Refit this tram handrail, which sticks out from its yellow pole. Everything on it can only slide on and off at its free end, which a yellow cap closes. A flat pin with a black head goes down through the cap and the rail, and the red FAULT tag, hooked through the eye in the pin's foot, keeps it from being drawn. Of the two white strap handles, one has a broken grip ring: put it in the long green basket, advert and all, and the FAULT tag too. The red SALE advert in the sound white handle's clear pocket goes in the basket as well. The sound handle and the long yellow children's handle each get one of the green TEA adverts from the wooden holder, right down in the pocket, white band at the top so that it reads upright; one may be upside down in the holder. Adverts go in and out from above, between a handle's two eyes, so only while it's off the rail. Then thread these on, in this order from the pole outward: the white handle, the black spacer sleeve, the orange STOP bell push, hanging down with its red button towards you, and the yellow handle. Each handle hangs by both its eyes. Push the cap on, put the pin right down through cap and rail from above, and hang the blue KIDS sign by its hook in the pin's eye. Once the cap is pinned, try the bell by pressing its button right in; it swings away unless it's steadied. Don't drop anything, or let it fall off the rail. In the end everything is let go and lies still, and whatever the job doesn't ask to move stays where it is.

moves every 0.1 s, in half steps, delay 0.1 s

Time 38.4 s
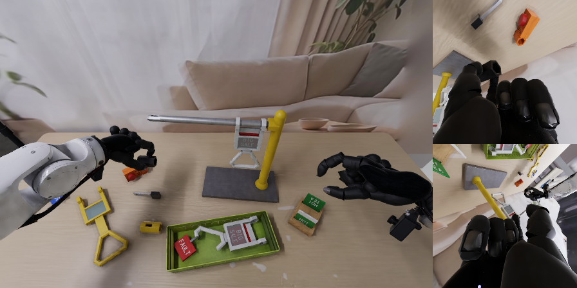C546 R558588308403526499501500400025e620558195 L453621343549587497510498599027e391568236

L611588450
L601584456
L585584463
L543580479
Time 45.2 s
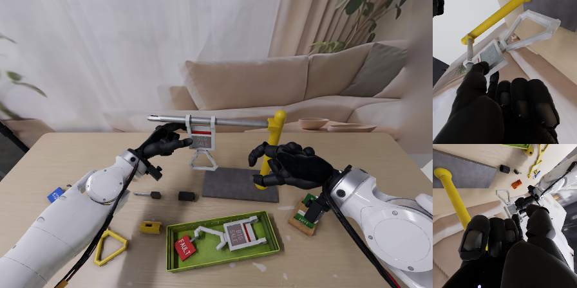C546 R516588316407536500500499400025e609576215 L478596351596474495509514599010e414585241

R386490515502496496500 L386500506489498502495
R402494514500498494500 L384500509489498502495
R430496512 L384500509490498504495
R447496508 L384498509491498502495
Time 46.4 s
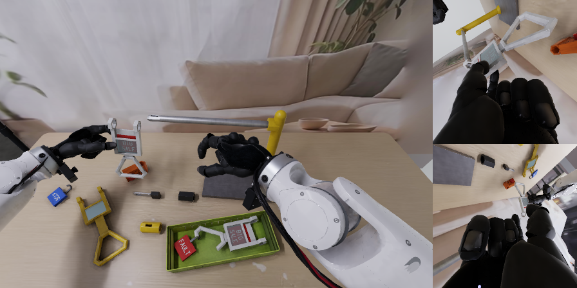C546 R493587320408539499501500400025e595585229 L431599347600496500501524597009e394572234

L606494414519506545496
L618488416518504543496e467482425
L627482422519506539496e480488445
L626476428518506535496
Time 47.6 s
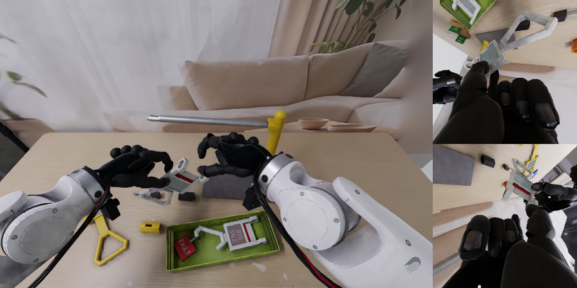C546 R493587320408539499501500400025e595585229 L473597319586550501498502600009e385569217

L501492501
L501492501
L501492501
L500494503
L500496503
hold
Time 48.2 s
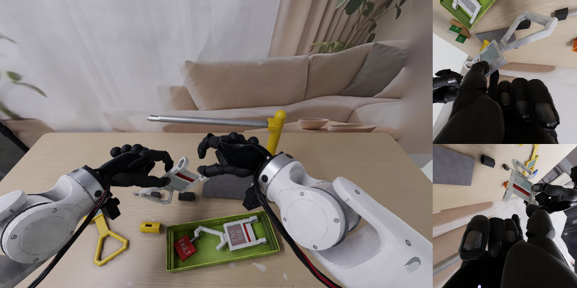C546 R493587320408539499501500400025e595586229 L474597319587550501498501600009e385569217

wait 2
R487514498501496499500
R475528499503494497500
R465536500501494499500
R462538500501494499500
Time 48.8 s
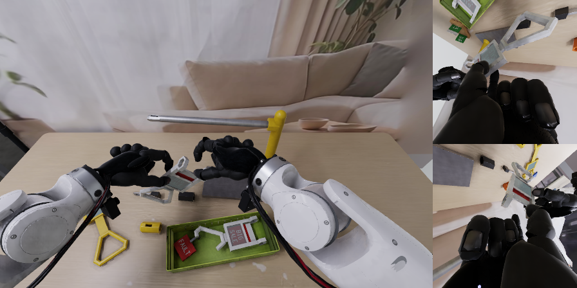C546 R489591320408540497504501400025e593587230 L474596319587550501498501600009e385569217

R466534498
R472530499
R485516498500500500476
R493506495499500501476
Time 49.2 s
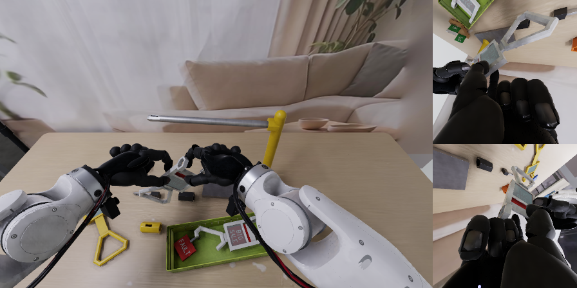C546 R485597320409541497505502400004e589588231 L473597320586550501498501600009e385569217

R495502494 L503496497
R495502494 L503498497
R495502494 L503498497
R495502494 L503498497
R495502494 L503498497
R495502494 L503498497
R496502496 L503498497
R496502496 L503498497
R495502494 L504498499
R495502494 L504498499
R496502496 L503500497
R496502496 L503500497
R495502494 L504498499
R495502494 L504498499
R496502496 L503498497
R509488495 L503498497
R523474495 L504500499
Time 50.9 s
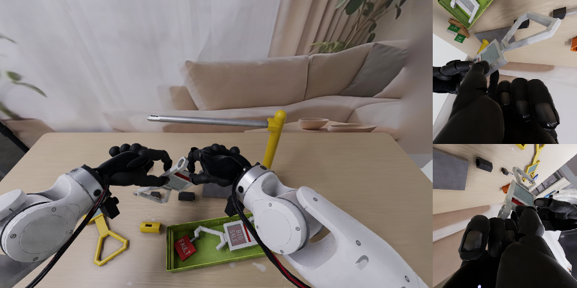C546 R485596320409540496505501400001e590588231 L473596319587550501498501600008e385569217

R547450498
R566430504 L494506503
R573422506 L493506504
R571424506 L494504503
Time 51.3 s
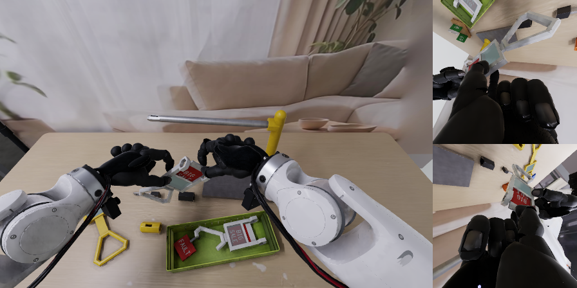C546 R496585320409540495505500400001e597583231 L474596319587550501498501600008e386569217

R562446503494496487500 L497502500
R555466498486490475500
R551488497476484462500
R548508497467482452500
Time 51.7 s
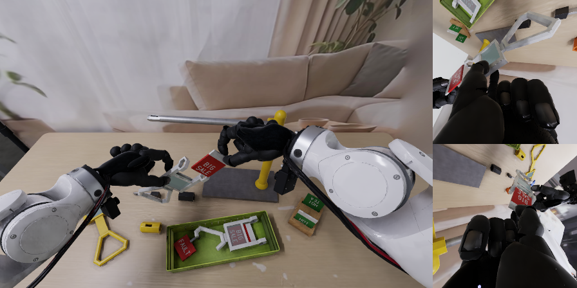C546 R506580318417553482512487402001e603575236 L474596319587550501498501600008e385569217

R547548487465482450500
R545578475468482453500
R541612465468484459500
R536620462473486465500
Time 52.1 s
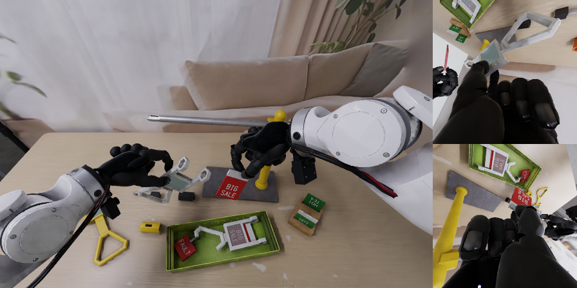C546 R515594313441569458515459410001e604568245 L474596319587550501498501600008e385569217

R532624460477488472500
R527620462480488475500
R520614474485494484500
R511606482491496490500
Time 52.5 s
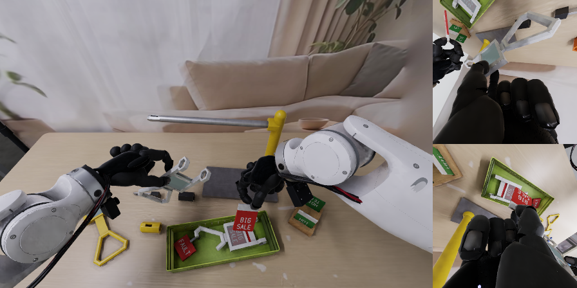C546 R521618306457572445514445418001e602569246 L474596319587550501498501600008e385569217

R506590492496500496500
R502576496
R501556499
R500542497
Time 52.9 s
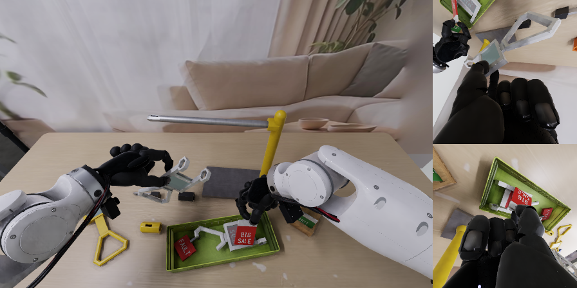C546 R521633305459572444513443419001e600573244 L474596319587550501498501600008e385569217

R500522500
R503510500
hold
hold
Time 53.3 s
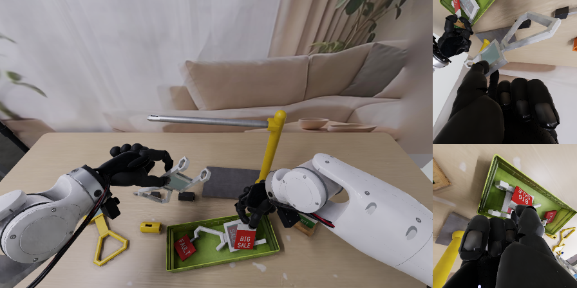C546 R521636305459571443513443419001e600574244 L474596319587550501498501600008e385569217

hold
R501500501500500500522
R501498501500500500522
R501496501500500500514
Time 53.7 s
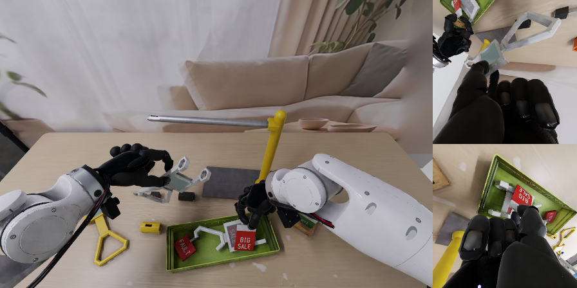C546 R521636305459571443513443419017e600574244 L474596319587550501498501600008e385569217

R501494501
R500472500
R497450500
R511434506507506499500
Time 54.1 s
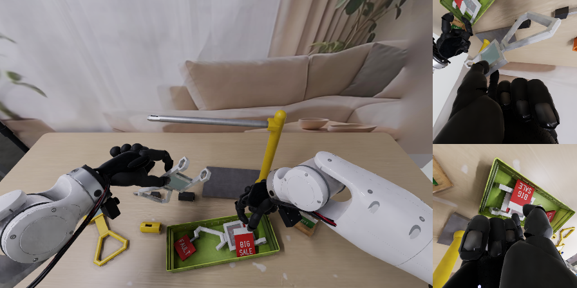C546 R522632305459571443512442419018e602572243 L474596319587550501498501600008e385569217

R527430508512512495500
R560454510523528490500
R582478512533538486500
R599498504535544482500
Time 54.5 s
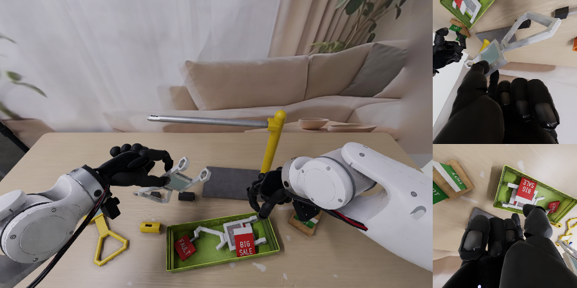C546 R533623308455582464492456411019e609567237 L474596319587550501498501600008e385569217

R599502504535546482500
R599504504533548483500
R596506504533546483500
R581506502529538484500
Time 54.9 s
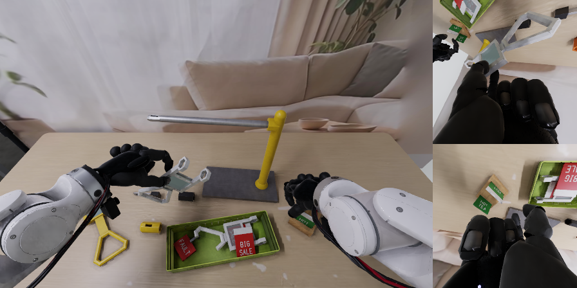C546 R555623312461592503456484412019e616563226 L474596319587550501498501600008e385569217

R568506500525532488500
R548504499517524492500e494522467
R535504500512518495500e482542460
R514504498503510500500
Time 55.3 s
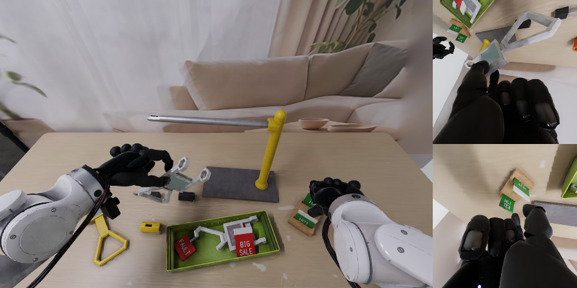C546 R566623313470593523440501420019e617564219 L474596319587550501498501600008e385569217

R504506496
hold
hold
hold
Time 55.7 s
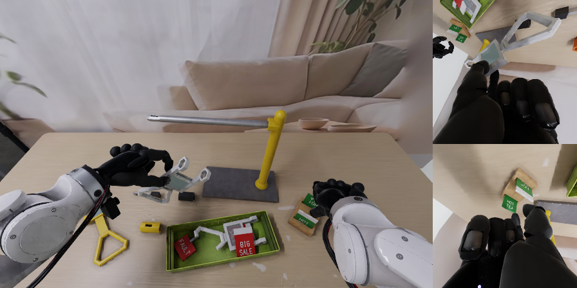C546 R567624312470593523439500421019e615568216 L474596319587550501498501600008e385569217

R497516494503500497500
R498532491507500496500
R495548486507500496500
R496552487506502495500e468548462
R495544491e463548466
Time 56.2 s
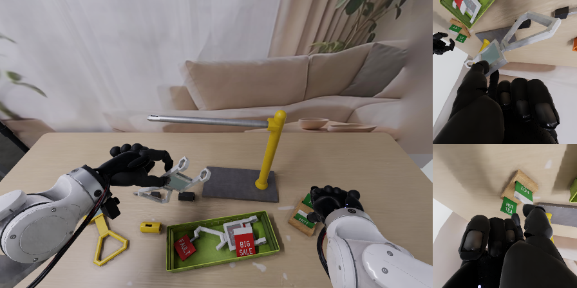C546 R566630311474592529439508421019e612572213 L474596319587550501498501600008e385569217

R493538495500502500500
R496528504
R495528507
R497516503500500500479e470530476
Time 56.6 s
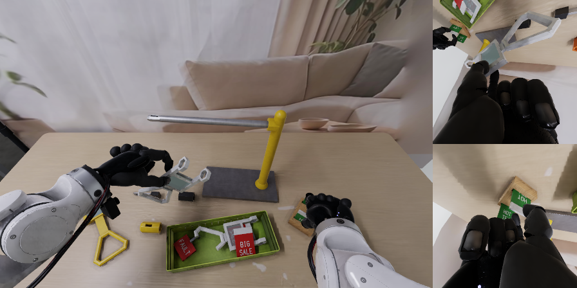C546 R565637311475592529439508421019e607579209 L474596319587550501498501600008e385569217

R499504501500500500479e470528470
hold
hold
Re485512487
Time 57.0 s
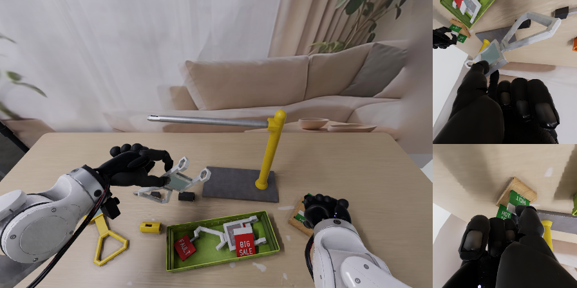C546 R565637312475592530439508421001e603583206 L474596319587550501498501600008e385569217

Re486512488
hold
hold
hold
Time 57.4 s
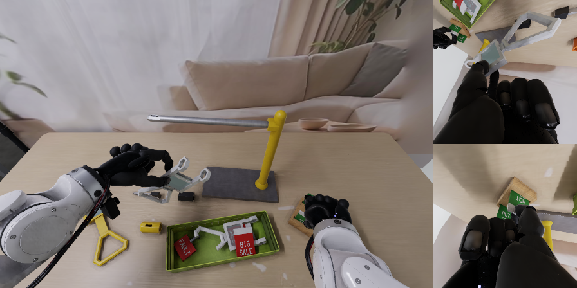C546 R565637312475592530439508422001e602583205 L474596319587550501498501600008e385569217

hold
R500490500
R500478500
R500468503e488508487
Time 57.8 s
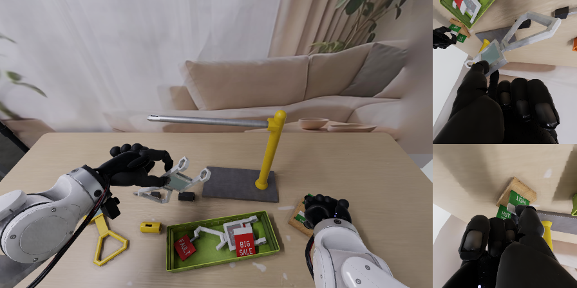C546 R565637311475593528439507421001e602584205 L474596319587550501498501600008e385569217

R500462506e481514482
R500446503
R501428504
R483410511505494506500e499502499
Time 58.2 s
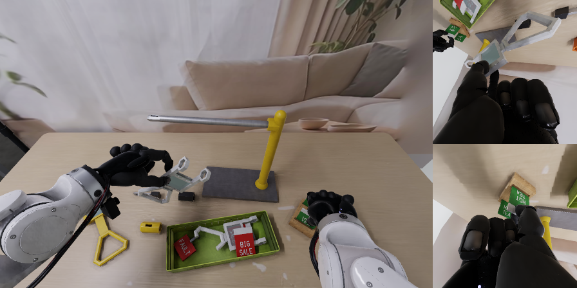C546 R565628310475593527438506421001e601584203 L474596319587550501498501600008e385569217

R464402514506488513500e489508497
R430404515509478527500
R406408518512470537500
R397404524515468540500
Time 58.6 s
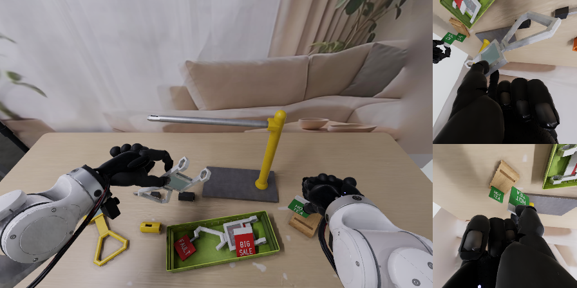C546 R551611312454585524451499413001e599586205 L474596319587550501498501600008e385569217

R397404524514468542500
R397402526515468540500
R398404525515470540500
R398410525512470540500
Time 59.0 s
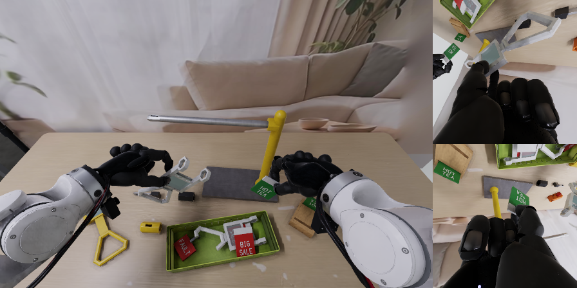C546 R528594315426566515475494403001e593590209 L474596319587550501498501600008e385569217

R400414524511470539500
R415426523511474533500
R427436518510478529500
R448454515506484522500
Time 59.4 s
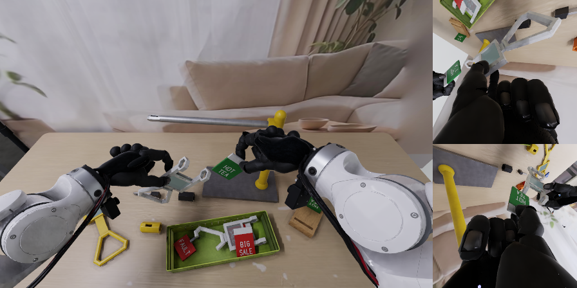C546 R509579318411545502496496400001e585594218 L474596319587550501498501600008e385569217

R463466512505488514500
R483482511504496507500
R495490507
R501496504
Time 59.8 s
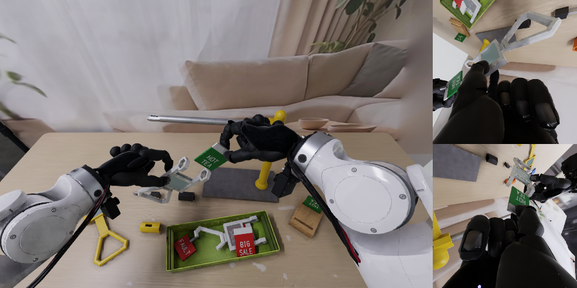C546 R504576319408539498501497400001e581595221 L474596319587550501498501600008e385569217

R503496503
R503496503
R501496501
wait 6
R497510503506490503500
R494520505510482508500
R490534507504490504500
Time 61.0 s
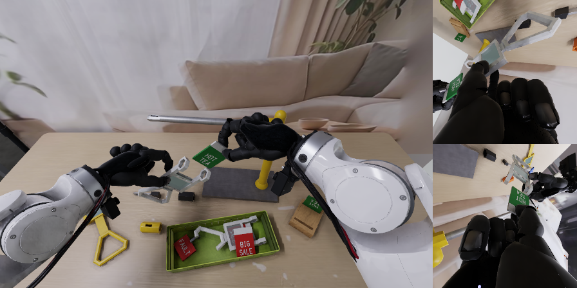C546 R503575320407536494508503400001e581595221 L474596319587550501498501600008e385569217

R483536505
R462540497
R452550495
R455548495
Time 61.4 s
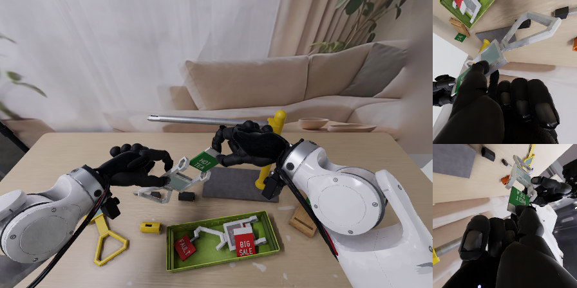C546 R498583321407536494508504400001e579596220 L474596319587550501498501600008e385569217

R463540496
R470532497
R469532496
R465536497
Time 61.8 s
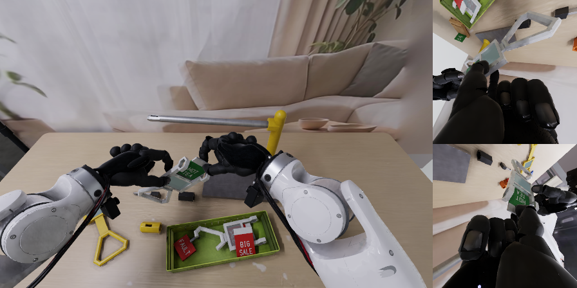C546 R492589321407536494508504400001e575597219 L474596319587550501498501600008e385569217

R458544495
R463540496
R469534496
R485520498
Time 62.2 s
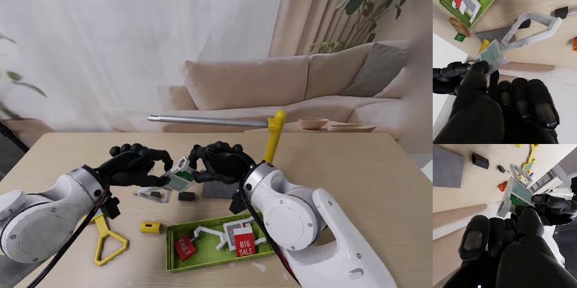C546 R485595320407536494508503400001e572598219 L474596319587550501498501600008e385569217

R494510497
R497506497
R497506497
R497506497
R497506497
R497506497
R497506497
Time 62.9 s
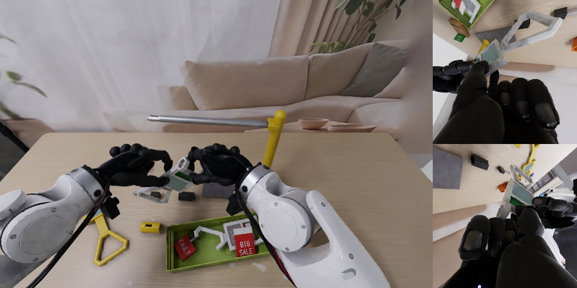C546 R484596320407536494508503400001e571598219 L473597319586550501498501600008e385569217

R497504497
R497502497
R497502497
R497502497
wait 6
R499502499499500499522
R500502497499500499522
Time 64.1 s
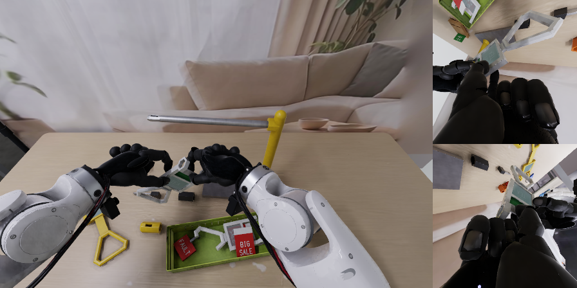C546 R484596320407536494508503400005e571598219 L473597319586550501498501600008e385569217

R500498497500498500514
R501496499
R518480499
R534466502
